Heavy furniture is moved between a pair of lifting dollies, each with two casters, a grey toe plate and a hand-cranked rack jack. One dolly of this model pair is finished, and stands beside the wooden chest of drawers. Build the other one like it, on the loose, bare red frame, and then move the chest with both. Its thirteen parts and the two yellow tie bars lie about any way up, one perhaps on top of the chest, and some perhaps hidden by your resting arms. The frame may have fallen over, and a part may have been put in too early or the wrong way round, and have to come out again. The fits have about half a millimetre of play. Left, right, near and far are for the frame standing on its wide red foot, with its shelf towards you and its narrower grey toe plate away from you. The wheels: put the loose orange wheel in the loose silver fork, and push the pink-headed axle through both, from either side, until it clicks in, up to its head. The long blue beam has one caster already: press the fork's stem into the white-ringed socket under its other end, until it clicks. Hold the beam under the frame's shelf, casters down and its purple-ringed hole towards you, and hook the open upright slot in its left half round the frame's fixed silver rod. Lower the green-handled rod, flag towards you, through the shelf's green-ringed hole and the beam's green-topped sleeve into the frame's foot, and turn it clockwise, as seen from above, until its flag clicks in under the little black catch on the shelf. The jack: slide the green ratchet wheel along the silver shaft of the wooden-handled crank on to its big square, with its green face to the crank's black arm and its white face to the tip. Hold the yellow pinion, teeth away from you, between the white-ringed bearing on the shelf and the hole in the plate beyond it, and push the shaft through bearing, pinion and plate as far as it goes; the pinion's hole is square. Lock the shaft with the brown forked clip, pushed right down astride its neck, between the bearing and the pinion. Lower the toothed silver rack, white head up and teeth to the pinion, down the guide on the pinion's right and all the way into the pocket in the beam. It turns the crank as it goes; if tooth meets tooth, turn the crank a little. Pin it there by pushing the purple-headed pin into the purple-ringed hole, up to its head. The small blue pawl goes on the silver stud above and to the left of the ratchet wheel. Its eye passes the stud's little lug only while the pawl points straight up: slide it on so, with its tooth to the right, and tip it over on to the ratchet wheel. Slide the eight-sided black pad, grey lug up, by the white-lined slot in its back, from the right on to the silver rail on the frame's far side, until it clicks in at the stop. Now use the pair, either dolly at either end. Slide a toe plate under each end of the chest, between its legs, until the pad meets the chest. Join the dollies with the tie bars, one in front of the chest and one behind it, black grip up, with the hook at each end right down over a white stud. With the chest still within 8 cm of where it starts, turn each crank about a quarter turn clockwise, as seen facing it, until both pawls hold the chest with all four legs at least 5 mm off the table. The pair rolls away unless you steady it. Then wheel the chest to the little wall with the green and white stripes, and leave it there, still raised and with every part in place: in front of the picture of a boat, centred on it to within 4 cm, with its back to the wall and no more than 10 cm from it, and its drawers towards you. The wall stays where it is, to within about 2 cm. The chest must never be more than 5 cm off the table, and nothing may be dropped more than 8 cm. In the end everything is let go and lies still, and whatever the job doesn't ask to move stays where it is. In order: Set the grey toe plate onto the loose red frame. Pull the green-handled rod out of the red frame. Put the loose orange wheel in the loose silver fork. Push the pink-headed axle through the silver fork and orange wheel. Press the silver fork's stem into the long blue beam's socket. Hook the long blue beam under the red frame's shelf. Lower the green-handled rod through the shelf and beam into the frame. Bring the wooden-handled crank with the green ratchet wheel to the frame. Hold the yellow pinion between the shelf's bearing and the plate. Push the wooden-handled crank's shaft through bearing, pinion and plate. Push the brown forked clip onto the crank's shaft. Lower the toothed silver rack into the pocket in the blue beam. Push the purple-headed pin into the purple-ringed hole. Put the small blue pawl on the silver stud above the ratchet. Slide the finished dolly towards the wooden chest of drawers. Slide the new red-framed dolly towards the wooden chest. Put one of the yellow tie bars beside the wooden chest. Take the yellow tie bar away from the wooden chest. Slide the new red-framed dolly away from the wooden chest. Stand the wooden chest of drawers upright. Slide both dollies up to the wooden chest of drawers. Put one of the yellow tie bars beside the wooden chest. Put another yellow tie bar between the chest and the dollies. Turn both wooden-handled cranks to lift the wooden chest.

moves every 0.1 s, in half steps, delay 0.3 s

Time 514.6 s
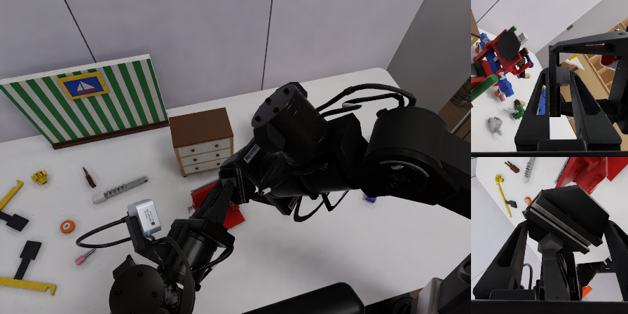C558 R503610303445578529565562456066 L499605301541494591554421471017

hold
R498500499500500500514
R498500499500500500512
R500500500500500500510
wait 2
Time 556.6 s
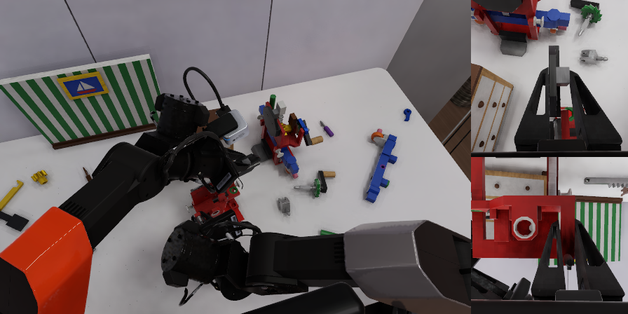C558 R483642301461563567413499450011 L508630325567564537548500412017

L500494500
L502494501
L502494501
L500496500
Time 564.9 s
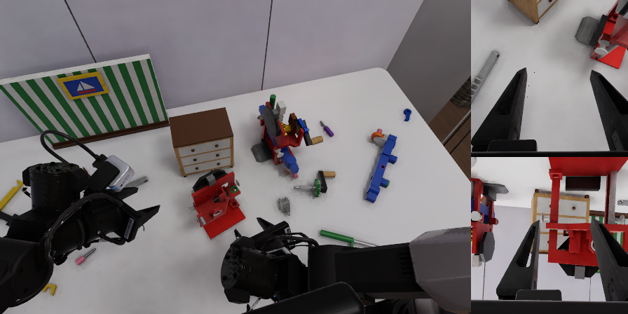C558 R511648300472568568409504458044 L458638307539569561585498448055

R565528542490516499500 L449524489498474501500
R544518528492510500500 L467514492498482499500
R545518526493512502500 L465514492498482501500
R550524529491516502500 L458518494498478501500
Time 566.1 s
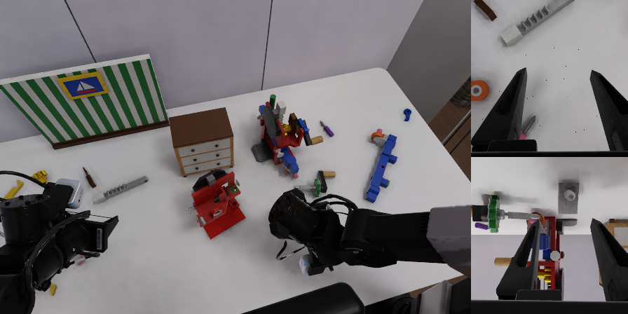C558 R532658313486576564402500479044 L434649303509574567599498490055

L455526491496476501500
L451526490498474501500
L449528489496474501500
L473518494496486501500
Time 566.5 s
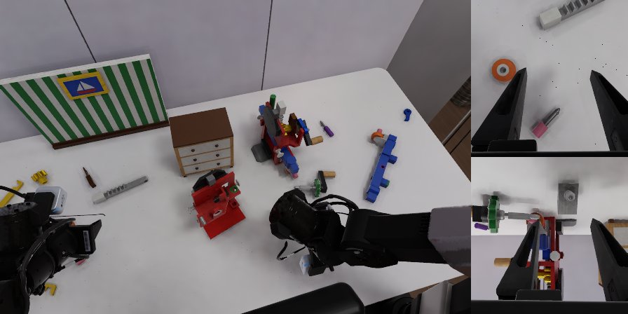C558 R532658313485576563402499478044 L424653302496574567600498508055

L478514496498488501500
L476514495498486501500
L475516493498486499500
L481514494498490499500
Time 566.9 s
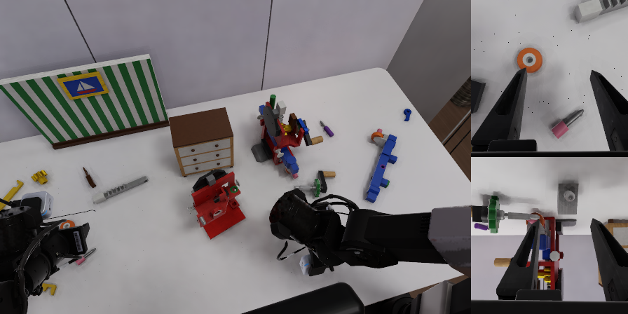C558 R532658313485576563402499478044 L417656300487575564598500520055

L483512495498492499500
L484510497498492499500
L484510497498490499500
L484510497498492501500
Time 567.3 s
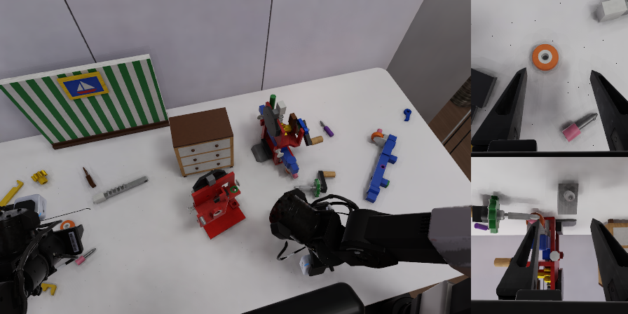C558 R532658313485576563402499478044 L413658299482576562596500527055

L487510496498494501500
L492506498
L496504499
hold
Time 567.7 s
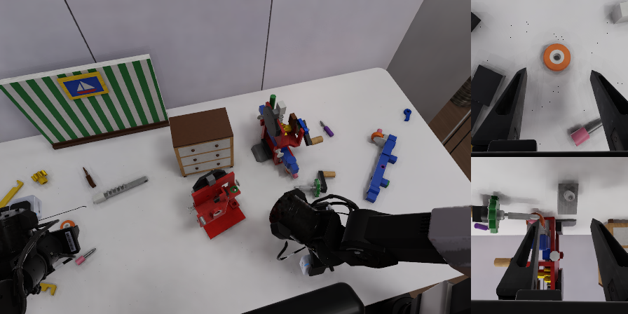C558 R532658313485576563402499478044 L411660299479577561595501532055

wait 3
R496510507500500500493 L500510508501502498492
R492520514502500499493 L499518516502504499492
R493524517502502499495 L502524515500506500495
R497528512 L501524511498506499500
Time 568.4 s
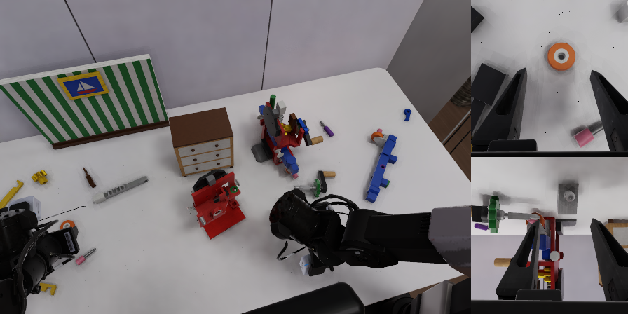C558 R531658314484576564402498478042 L410660299478576561594501533053

R500518508 L502514507
R500514506 L500510506
R498514508 L500510508
R497516510 L499512510
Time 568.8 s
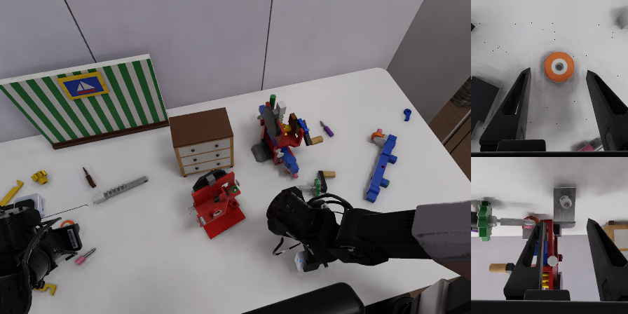C558 R530661316485575565402498479037 L410664302480576561595500531048

R499518510 L499512512
R500516508 L499510510
R499512504 L500506506
R500508500 L501504502
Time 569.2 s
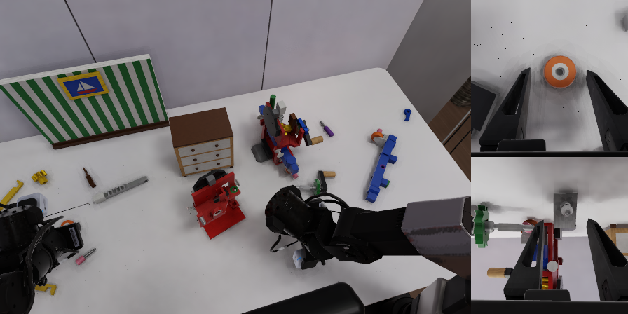C558 R530663318485574565402498479037 L409666303480577561595500531048

R500504500501498498463 L502502501500502500460
R500504500501498498463 L502502501500502500460
R500502500500500500478 L500502500500502500464
R501502498498500499483 L500502500500502500471
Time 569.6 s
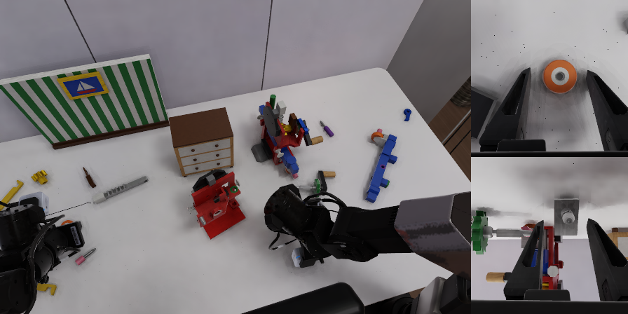C558 R530664318485575565402499478023 L409666304480576562595500530036

R501502498498500499483 L500502500500500500472
R500502500500500500483 L500500500500500500472
hold
hold
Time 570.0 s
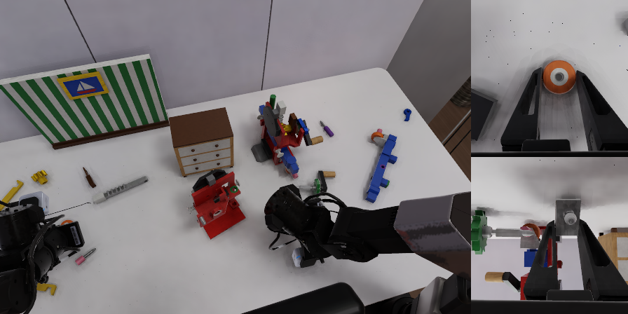C558 R530664318485574565402499478018 L409666304480576562595500530029

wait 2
R498480499 L502480501
R497456497499500502490 L502460501
R495456496494508513490 L526450495502512499490
R492460500493514525490 L550442500508522500490
R496474501493512523490 L553452497508522500490
R501482498492514521490 L557458496509524498490
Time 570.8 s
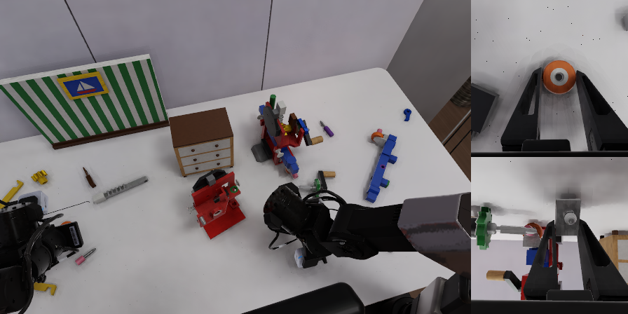C558 R530661317486577562402498480018 L410663303482578561596500528029

R499486496491516524490 L564460494507528498490
R499488496492514521490 L558466494506526500490
R499488498492514521490 L558464494506526500490
R497490495489516522490 L564464494507528498490
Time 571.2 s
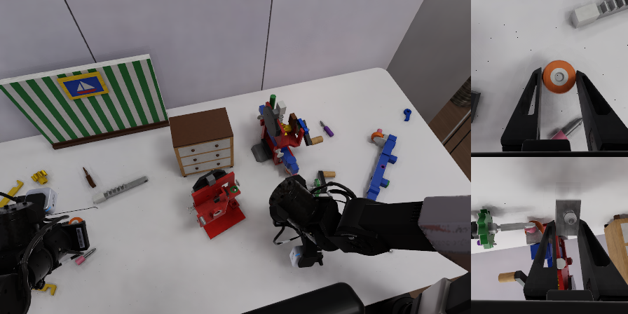C558 R529659316480579558402482491018 L422656302494576565599498511029

R499490496490514518490 L558466494507524498490
R497488495490514520490 L558464494509524498490
R497488495489516522490 L565464492507530498490
R497486497492514519490 L558466494507526498490
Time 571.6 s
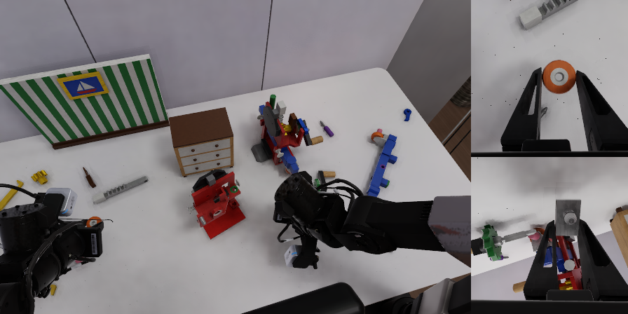C558 R529658315475580554405469502018 L433651301506574568600497494029

R497486495490514520490 L558466494507524498490
R495486494487516523490 L565464492507528498490
R497486497490514518490 L558466494506526500490
R497486497490514518490 L558466494506526500490
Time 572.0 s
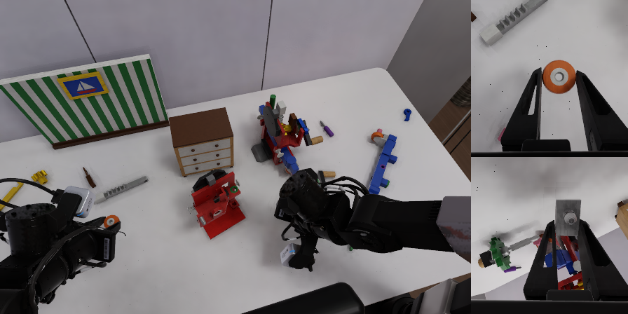C558 R528658314470582549411458515018 L445646300519571568597497477029

R493486494487516521490 L565466490507528498490
R495486496490514518490 L559468492507524498490
R497486497490514518490 L559468492505526497490
R495486494487516521490 L565466490505530497490
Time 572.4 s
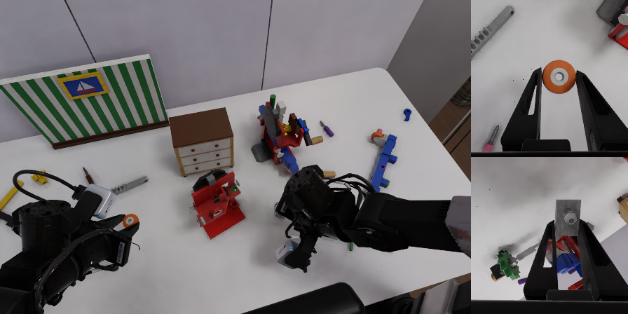C558 R527657312465582545419449530018 L457640298532569565591497459029

R495486496489514517490 L558470494505524497490
R495486496489514517490 L559470492504524499490
R493484496486516521490 L565470490504528499490
R495484496489514517490 L559472492505526497490
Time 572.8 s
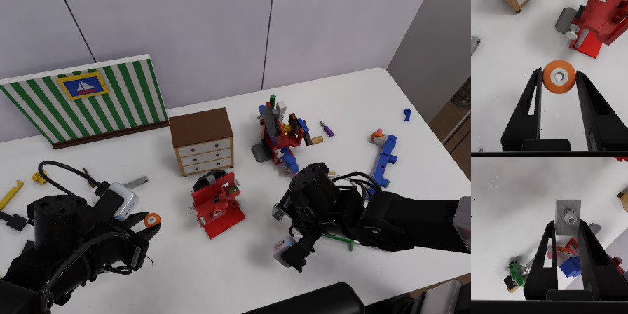C558 R526656311459582541429444542018 L468634297544566561582497444029

R495482496489514517490 L558472494505526497490
R493482496486516521490 L565470492504528499490
R494484498489512517490 L559472492504524499490
R493484496486514519490 L560476503502520499490
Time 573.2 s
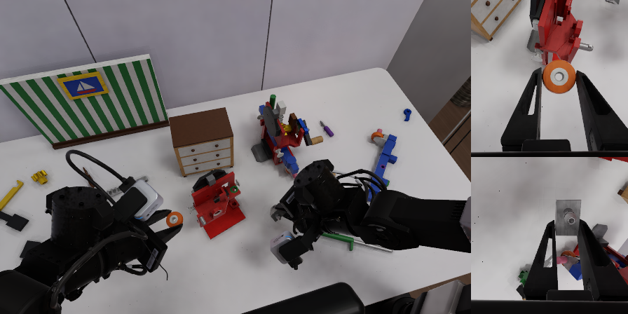C558 R525655309454581537441442556018 L479629295555564554571499430029

R492482493481520523490 L565476513502518499490
R494484498489512516490 L547484512502512499490
R494482498489512516490 L519496506
R491480495481518522490
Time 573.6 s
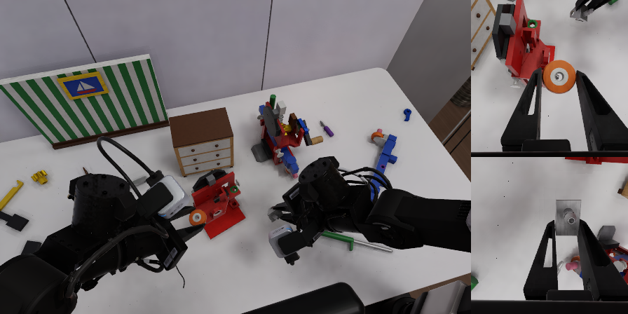C558 R524653308447579532456443569018 L491624295563562547560500420029

R489476495478520525490
R490476493479518523490
R490476493477518522490 L501496498
R489476495475518522490
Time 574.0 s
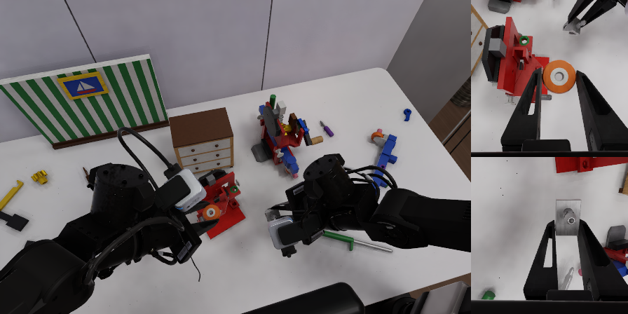C558 R522651307441576527471449581018 L494624296563562546559500419029

R488476497475518522490
R487474496475518522490
R487472496475518522490
R487472496475518522490
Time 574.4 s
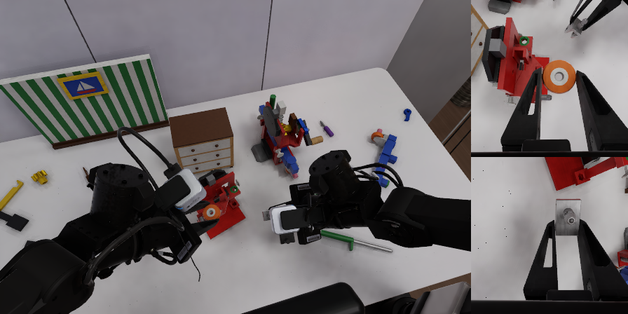C558 R520648305434572521489464593018 L494624296563562546559500419029

R487470496475516522490
R487468496473516521490
R488472499471516521490
R486474498472514519490
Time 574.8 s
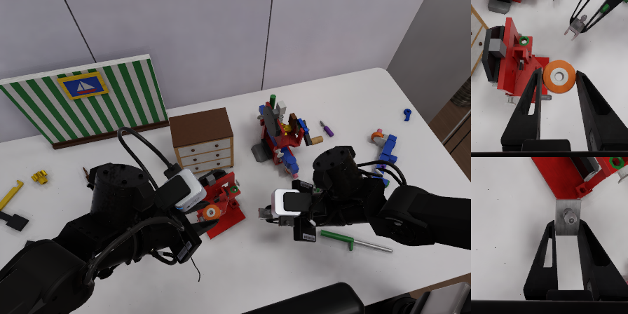C558 R517644303427566515505483598018 L494624296563562546559500419029

R486474498472514519490
R486474498470514518490
R488472499470512516490
R488474499468512516490
